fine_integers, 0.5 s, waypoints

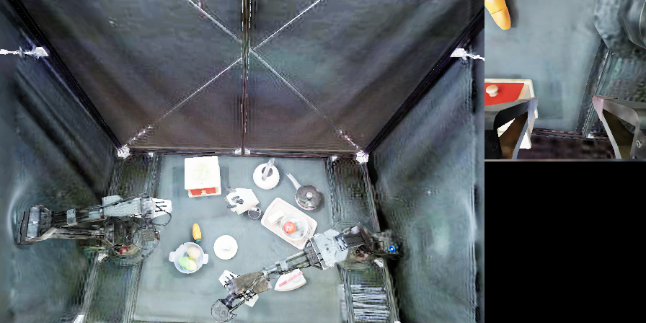R -175 2 41, 1 -1 -100, -59 -80 0, 52. L 98 326 178, 27 1 -96, -12 99 -3, 60. Camera -233 6 1242, 45 0 -89, 2 -100 1
-17483,238,4104,29803,-9827,142,5184,9777,32635,17826,-1733,28637,-146,5978

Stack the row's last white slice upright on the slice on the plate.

-17476,169,2292,29752,-9957,117,0,9758,32641,17809,-1743,28645,-146,6017
